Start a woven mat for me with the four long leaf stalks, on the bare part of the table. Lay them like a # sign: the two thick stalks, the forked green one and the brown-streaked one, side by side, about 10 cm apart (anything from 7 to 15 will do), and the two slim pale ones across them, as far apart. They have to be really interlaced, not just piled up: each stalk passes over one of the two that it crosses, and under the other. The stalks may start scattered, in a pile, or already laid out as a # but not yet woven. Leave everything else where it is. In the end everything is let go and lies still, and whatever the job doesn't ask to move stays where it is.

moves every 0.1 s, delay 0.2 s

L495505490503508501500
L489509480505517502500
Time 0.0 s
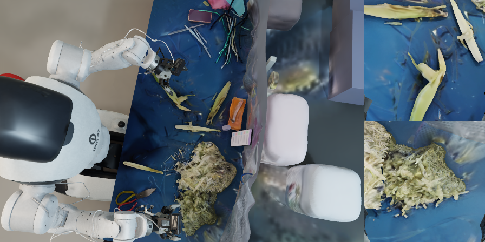C577 R504776206582558500498502400120e380771209 L502774354572560465457499410121e381759368

L482516469508526504500
L479520464511532505500
L477521460512535506500
L478520460512535505500e536478549
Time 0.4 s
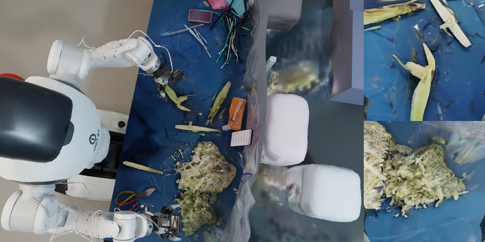C577 R504776206582558500498502400120e380771209 L497778344558566452433505426121e384756376

L478519460511536505500e545474549
L476521461512536505500
L478520461512535504500
L479519459512536505500e570483513
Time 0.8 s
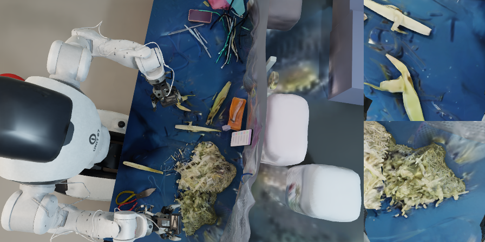C577 R504776206582558500498502400120e380771209 L487786327525578443405508470121e399748392

L480518460512536504500e575485502
L480519464512536504500
L480518460510536497487
L483519463509536490487
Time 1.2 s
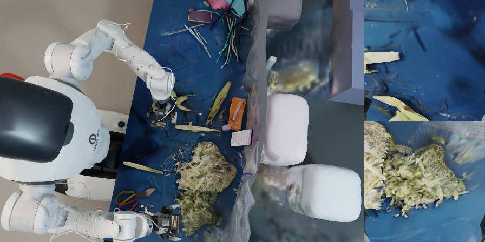C577 R504776206582558500498502400120e380771209 L477794311491588453402501522121e426742396

L480519463507537489479e571462472
L480519463507537488485e567465458
L481519464508537488479
L480519463508537488485
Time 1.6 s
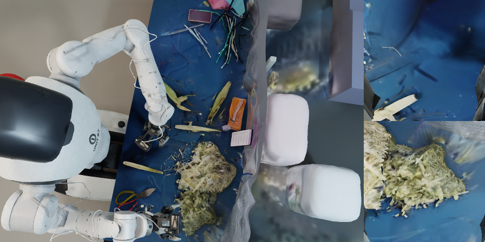C577 R504776206582558500498502400120e380771209 L468802294481593470426507567101e454730386

L481519463507536488479
L481519463507536488485
L482519463507536488479e521470412
L482519463507536488486e508471409
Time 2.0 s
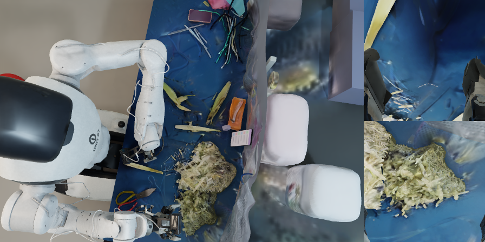C577 R504776206582558500498502400120e380771209 L459810278486598487471508595075e473721360

L489516471506529490485
L491513476504522492491
L497507488502511495494e494491469
L499502497501503498500e498492487
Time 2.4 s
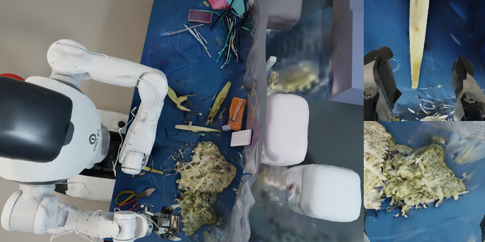C577 R504776206582558500498502400120e380771209 L452817264497600499517502598054e476712330

L504500502
hold
hold
hold
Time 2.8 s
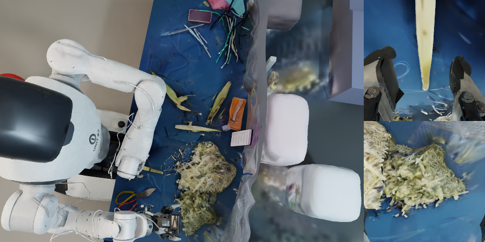C577 R504776206582558500498502400120e380771209 L451818262500600500523500597051e475710323

L501502500
L501505500
L501506500e498489487
L500506500e497485484
L505505501
L504506501
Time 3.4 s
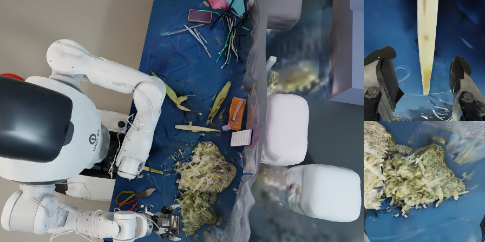C577 R504776206582558500498502400120e380771209 L451820261499600500523500597051e475709321

L501506500e496491488
L500506500e496489486
L504505501
L503504501
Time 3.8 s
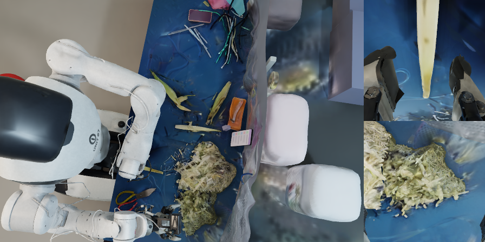C577 R504776206582558500498502400120e380771209 L451822261500600500523500597051e474706317

L500505500
L500506500e497498493
L500506501e497498493
L503505501
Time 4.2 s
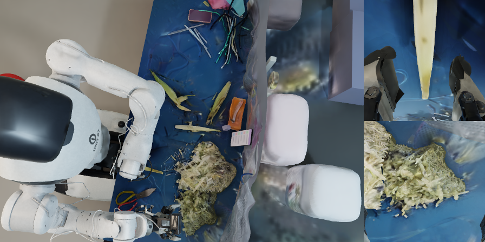C577 R504776206582558500498502400120e380771209 L452824262500600500523500597051e473705315

L502506500
L500507500
L499507500
L500506500
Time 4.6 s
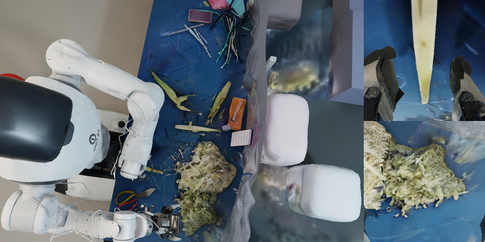C577 R504776206582558500498502400120e380771209 L453826262501600500523500597051e472705313

L500506500
L500505500
L500504500
L500503500
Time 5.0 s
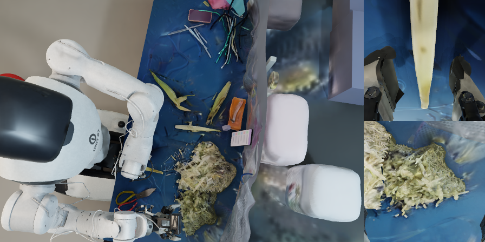C577 R504776206582558500498502400120e380771209 L453828262501600500523500597051e472707313

L499503500
L499503500
L499503500
L500504500
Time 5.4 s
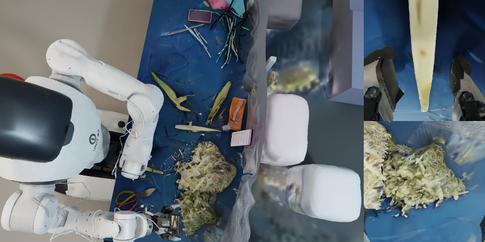C577 R504776206582558500498502400120e380771209 L453830262501600500523500597051e471708312

L499504500
L500500500
hold
L500499500
